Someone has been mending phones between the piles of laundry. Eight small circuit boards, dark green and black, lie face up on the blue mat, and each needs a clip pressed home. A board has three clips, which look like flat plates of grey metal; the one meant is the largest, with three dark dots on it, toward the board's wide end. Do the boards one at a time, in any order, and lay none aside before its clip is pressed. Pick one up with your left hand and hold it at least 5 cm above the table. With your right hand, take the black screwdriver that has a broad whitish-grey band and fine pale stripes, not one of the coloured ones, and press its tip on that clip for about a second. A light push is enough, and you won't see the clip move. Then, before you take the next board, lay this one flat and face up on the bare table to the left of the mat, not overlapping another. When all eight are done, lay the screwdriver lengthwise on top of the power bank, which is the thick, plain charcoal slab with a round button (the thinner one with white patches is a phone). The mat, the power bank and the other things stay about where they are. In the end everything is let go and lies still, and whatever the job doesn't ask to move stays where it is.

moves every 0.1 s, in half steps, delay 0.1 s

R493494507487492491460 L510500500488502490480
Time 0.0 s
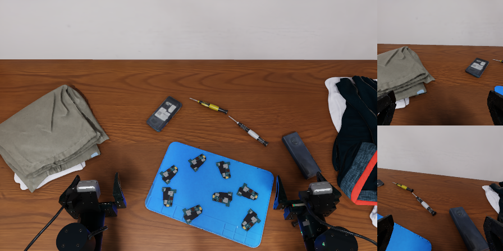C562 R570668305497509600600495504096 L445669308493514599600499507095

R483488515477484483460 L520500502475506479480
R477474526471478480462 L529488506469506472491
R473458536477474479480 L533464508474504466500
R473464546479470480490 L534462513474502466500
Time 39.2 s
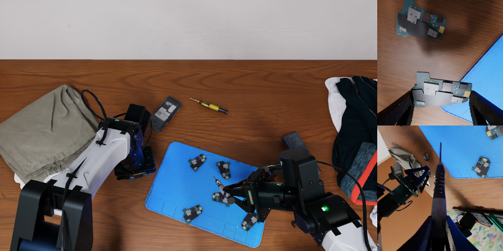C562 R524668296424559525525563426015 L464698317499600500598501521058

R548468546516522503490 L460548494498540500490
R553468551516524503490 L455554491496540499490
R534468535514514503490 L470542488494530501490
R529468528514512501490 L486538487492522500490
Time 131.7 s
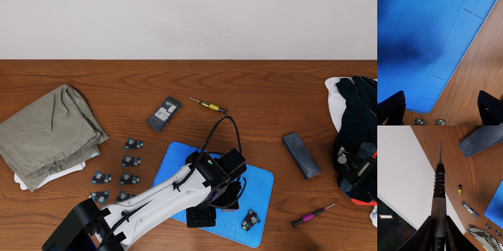C562 R592652312481556581456569442015 L510691290497600497507498400075

L570496495503534494500
L573502492503538494500
L583502491503542493500
L573500493503536493500
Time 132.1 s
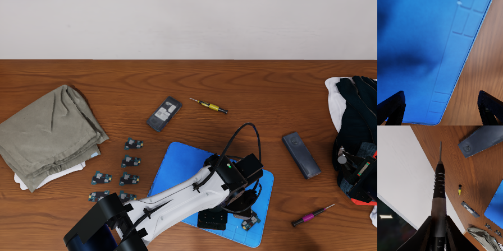C562 R592652312481556581456569442015 L519693289496600498489497401075

L573504490503538494500
L581504489503542494500
L569500489503536494500
L570506487503538496500
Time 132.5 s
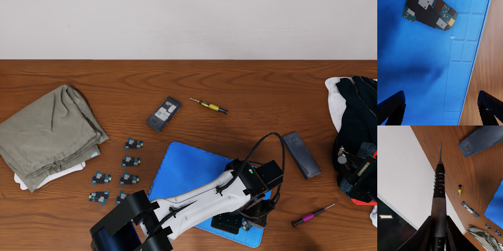C562 R592652312481556581456569442015 L531697287497600498468497405075

L580508489503542494500
L567504490503536494500
L562510485501536496500
L561508489503536496500
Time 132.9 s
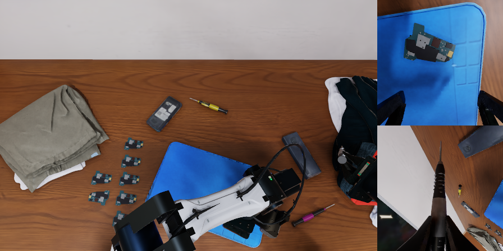C562 R592652312481556581456569442015 L538700286497600498454497411075

L565510488503536496500
L545506486501528496500
L530508492503516496500
L522510494503510496500
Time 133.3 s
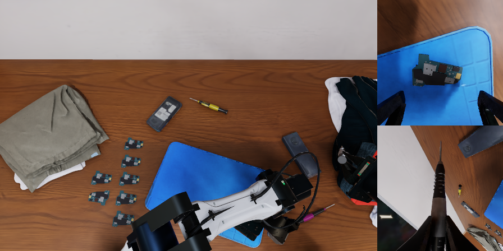C562 R592652312481556581456569442015 L545703284497600498441497419075

L520514494503506496500
L514518490
L508520489
L503522486
